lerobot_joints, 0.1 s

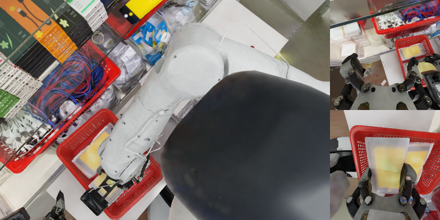R joints 23 -110 -45 -87 25 2 27, 270 164 96, 0 31 -95, 100 0 0, 81. L joints 109 -79 -121 -134 51 -29 -60, 359 334 224, 79 -25 -56, -29 -96 1, 120. Camera 169 49 1100, 13 -14 -98, -74 -67 0
{"right_j1.pos": 22.8, "right_j2.pos": -109.9, "right_j3.pos": -45.4, "right_j4.pos": -87.4, "right_j5.pos": 25.1, "right_j6.pos": 1.9, "right_j7.pos": 27.2, "right_grip.pos": 67, "left_j1.pos": 109.0, "left_j2.pos": -79.4, "left_j3.pos": -120.9, "left_j4.pos": -133.6, "left_j5.pos": 50.6, "left_j6.pos": -29.1, "left_j7.pos": -60.1, "left_grip.pos": 100}

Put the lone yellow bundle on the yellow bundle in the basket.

{"right_j1.pos": 13.7, "right_j2.pos": -109.4, "right_j3.pos": -45.7, "right_j4.pos": -82.0, "right_j5.pos": 18.6, "right_j6.pos": 3.0, "right_j7.pos": 29.3, "right_grip.pos": 33, "left_j1.pos": 109.0, "left_j2.pos": -79.4, "left_j3.pos": -120.9, "left_j4.pos": -133.6, "left_j5.pos": 50.6, "left_j6.pos": -29.1, "left_j7.pos": -60.1, "left_grip.pos": 100}
